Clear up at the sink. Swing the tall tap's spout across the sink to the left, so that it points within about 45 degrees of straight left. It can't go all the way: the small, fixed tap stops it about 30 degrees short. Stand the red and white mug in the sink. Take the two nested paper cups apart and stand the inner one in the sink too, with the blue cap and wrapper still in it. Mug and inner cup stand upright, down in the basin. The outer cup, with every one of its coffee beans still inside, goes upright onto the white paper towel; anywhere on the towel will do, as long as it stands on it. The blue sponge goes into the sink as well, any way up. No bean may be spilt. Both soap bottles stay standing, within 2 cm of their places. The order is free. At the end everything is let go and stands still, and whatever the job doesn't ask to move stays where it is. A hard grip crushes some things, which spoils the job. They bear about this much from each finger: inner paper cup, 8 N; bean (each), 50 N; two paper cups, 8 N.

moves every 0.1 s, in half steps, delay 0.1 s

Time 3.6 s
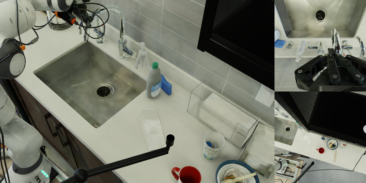C550 R437723544521595522427500568000e386655415

R453498645
R472498652
R486498656
R499500638
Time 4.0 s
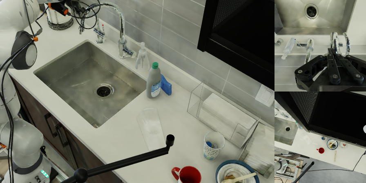C550 R428723562522595523427500568000e390659427

R510500619
R514500580
R517496550
R516494526
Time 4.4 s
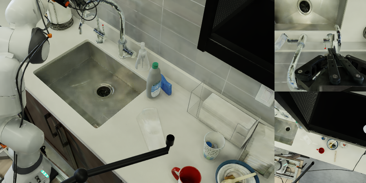C550 R426724576520595523427499568000e395666441

R514490513
R513490507
R512492505
R509494504
